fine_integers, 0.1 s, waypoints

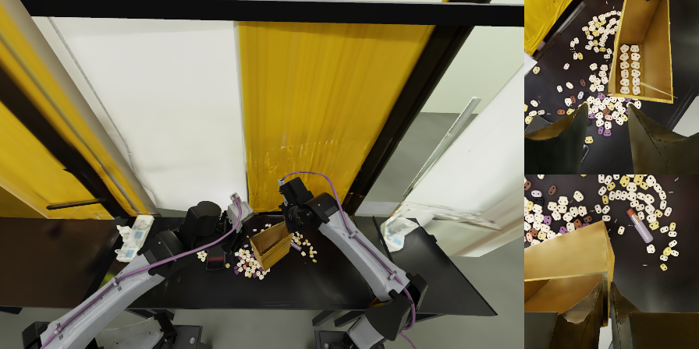R 310 -98 238, 45 18 -88, 33 -94 -3, 7. L 245 60 297, 53 -67 -53, -79 -62 -1, 35. Camera -48 -1 881, 69 1 -72, 3 -100 1
30972,-9810,23812,-28993,-4858,-7356,662,24547,5957,29692,21824,-10709,12229,3508

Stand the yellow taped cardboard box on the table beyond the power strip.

30889,-7680,24403,-28351,-6112,-7239,0,24351,4945,29559,21424,-11165,12261,3493
